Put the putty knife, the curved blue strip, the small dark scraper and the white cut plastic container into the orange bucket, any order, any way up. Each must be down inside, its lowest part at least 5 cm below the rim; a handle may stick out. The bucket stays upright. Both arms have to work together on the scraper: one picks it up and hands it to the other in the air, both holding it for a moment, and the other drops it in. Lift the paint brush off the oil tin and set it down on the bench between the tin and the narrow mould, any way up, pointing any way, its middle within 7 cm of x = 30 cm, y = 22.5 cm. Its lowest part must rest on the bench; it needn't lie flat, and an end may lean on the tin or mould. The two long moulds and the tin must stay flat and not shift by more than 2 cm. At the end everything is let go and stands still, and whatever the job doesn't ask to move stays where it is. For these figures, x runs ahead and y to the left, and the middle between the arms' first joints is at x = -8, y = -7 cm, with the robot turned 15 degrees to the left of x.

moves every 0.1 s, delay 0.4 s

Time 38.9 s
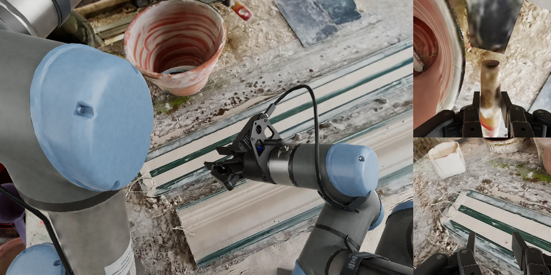C567 R492658302430566529554522581042 L500639403510599512562484576025

hold
hold
hold
hold
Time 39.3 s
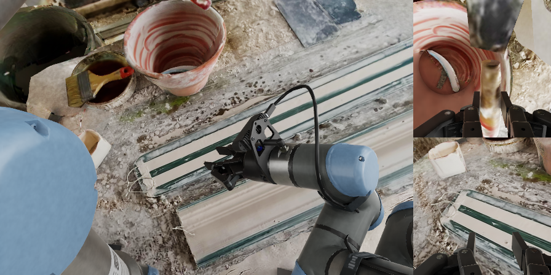C567 R492658302430566529554522581042 L478625395499597522546481586025

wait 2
L497528494498497503490
L491587474493492511490
L483637450489487520490
L487600459491491515490
L489565468495494511490
L496522488498498504490
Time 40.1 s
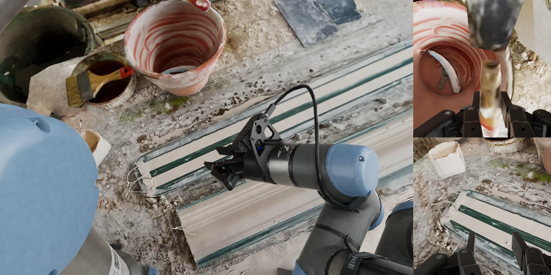C567 R492658302430566529554522581042 L477631394496598521545483588025

L496519489499498503490
L500500500
hold
hold
